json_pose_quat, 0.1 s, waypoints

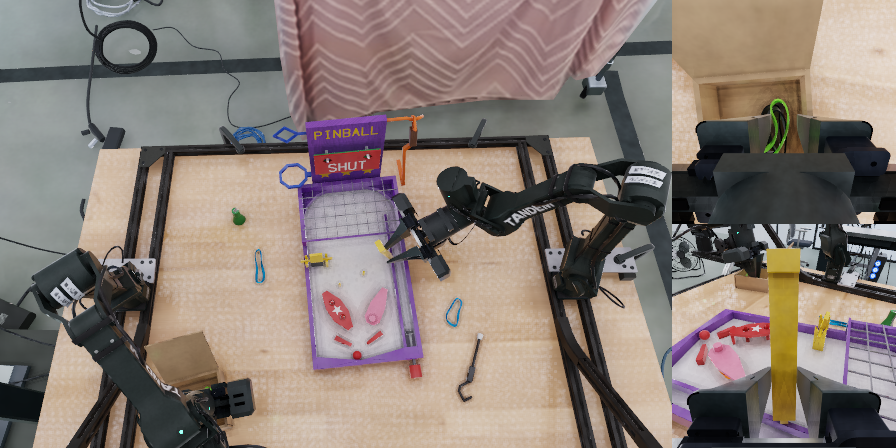R 48 -76 98, -37 87 -33, 90 42 8, 22. L -208 275 37, 28 3 -96, 16 -99 2, 25. Camera -312 22 997, 43 1 -90, -2 -100 -2
{"right": {"position": [0.048, -0.076, 0.098], "rotation": [0.472, -0.419, -0.698, -0.339], "gripper": 0.022}, "left": {"position": [-0.208, 0.275, 0.037], "rotation": [0.003, -0.987, -0.081, -0.140], "gripper": 0.025}}

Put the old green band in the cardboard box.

{"right": {"rotation": [0.469, -0.418, -0.702, -0.337], "gripper": 0.019}, "left": {"position": [-0.208, 0.275, 0.077], "rotation": [0.013, -0.986, -0.083, -0.141], "gripper": 0.026}}
